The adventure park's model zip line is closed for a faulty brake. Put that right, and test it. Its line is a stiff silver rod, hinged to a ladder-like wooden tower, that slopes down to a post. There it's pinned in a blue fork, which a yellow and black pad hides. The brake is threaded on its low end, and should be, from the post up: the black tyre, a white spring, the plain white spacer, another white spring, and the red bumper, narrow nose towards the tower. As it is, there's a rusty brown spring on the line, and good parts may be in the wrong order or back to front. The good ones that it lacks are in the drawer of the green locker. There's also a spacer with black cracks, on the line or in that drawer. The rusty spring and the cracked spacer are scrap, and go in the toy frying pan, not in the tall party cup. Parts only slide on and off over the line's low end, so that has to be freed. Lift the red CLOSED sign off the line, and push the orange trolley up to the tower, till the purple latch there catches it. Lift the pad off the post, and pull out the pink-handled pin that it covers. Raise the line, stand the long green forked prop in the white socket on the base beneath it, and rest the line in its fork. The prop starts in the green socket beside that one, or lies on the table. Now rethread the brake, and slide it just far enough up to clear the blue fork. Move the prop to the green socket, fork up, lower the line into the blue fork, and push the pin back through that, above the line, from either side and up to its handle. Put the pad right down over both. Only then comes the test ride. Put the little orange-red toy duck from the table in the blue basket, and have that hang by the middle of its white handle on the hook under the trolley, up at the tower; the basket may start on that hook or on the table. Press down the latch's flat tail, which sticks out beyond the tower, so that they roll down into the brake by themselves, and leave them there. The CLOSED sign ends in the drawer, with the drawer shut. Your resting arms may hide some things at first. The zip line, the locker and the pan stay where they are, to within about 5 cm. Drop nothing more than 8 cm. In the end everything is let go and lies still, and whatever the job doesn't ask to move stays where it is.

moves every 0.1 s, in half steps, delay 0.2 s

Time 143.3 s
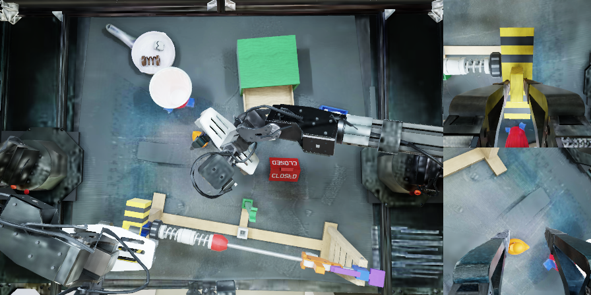C586 R480677264434572477439467572039 L448657223499600492599499483013

R529572551459548487500 L498518501
R509582530471534491500 L498518501
R491578509485516493500 L498518501
R488566496493506493500 L498520501
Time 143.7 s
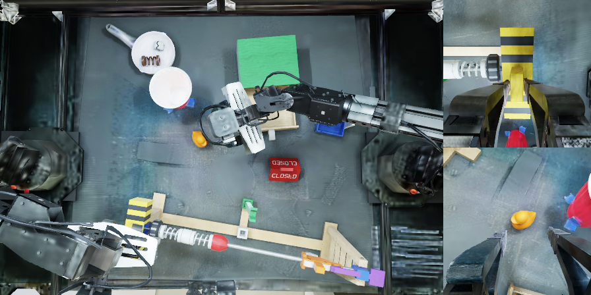C586 R487688277431570481469496595045 L448662223499600492599499483013

R493546493497502495500 L500516500
R494526492 L499516498
R498518490 L500508500
R500516490
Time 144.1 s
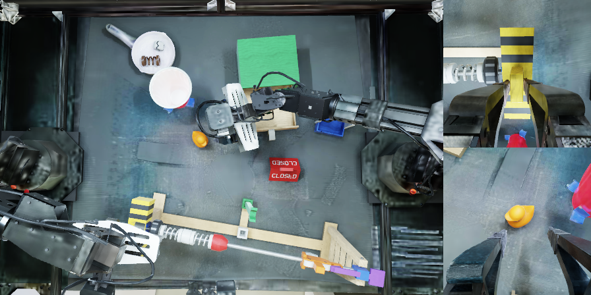C586 R486695278432571482473499596045 L448665223500600491599499483013

R500518490
R500512490
R499506496
R500504497
